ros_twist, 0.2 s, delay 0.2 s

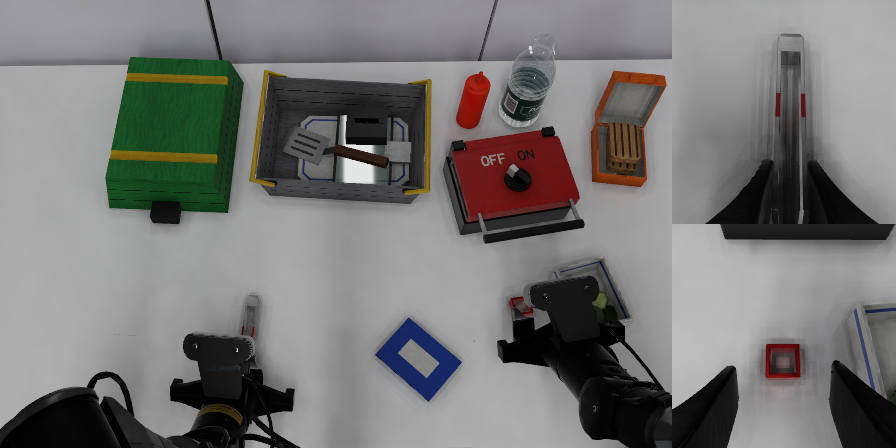R 298 -228 62, 68 12 -72, 18 -98 1, 48. L 247 141 14, 69 -6 -72, -9 -100 -1, 16. Camera 17 24 924, 43 0 -90, 0 -100 0

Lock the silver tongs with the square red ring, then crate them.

right_twist: {linear: {x: 0.037, y: 0.005, z: -0.085}, angular: {x: 0.01, y: 0.00, z: -0.02}}
right_gripper: {position: 0.048}
left_twist: {linear: {x: 0.000, y: 0.000, z: 0.000}, angular: {x: 0.00, y: 0.00, z: 0.00}}
left_gripper: {position: 0.000}
